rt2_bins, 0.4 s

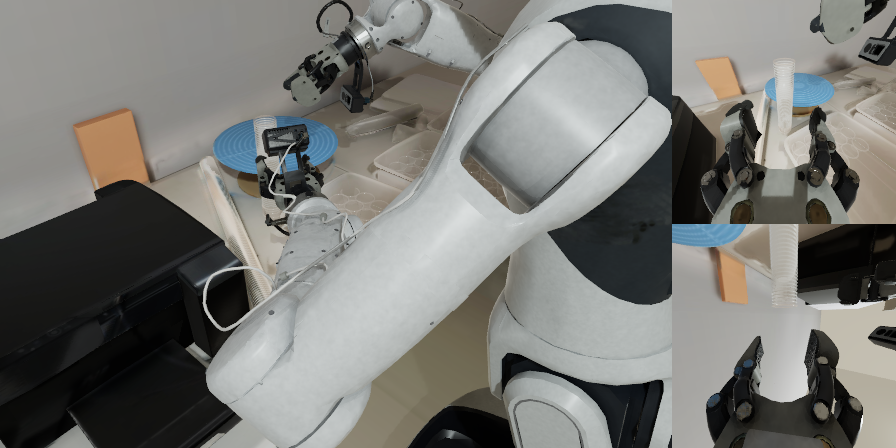R 556 -47 299, 43 74 -51, -86 50 0, 59. L 481 66 213, 86 -50 2, -50 -86 0, 71. Camera -93 616 664, 51 -62 -59, -78 -63 0

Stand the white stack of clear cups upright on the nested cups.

1 128 128 128 128 128 128 129 128 128 128 128 128 128 102
